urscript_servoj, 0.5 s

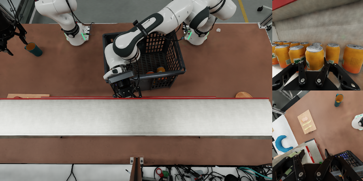R joints 11 -33 -9 -125 -9 106 117, 441 -546 485, 24 -6 -97, -89 38 -24, 81. L joints -52 55 -4 -54 91 107 -106, 700 -16 357, 93 33 -13, 33 -94 -3, 66. Camera 830 11 1019, -32 -1 -95, 0 100 -1
servoj([0.1966, -0.5757, -0.1612, -2.1745, -0.1544, 1.8557, 2.0439]) # right
rq_move(23) # right
servoj([-0.9014, 0.9572, -0.0744, -0.9478, 1.5948, 1.8640, -1.8517]) # left
rq_move(64) # left

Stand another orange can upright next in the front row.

rq_move(24) # right
servoj([-0.8834, 0.9458, -0.0950, -0.9627, 1.5684, 1.8894, -1.8549]) # left
rq_move(180) # left
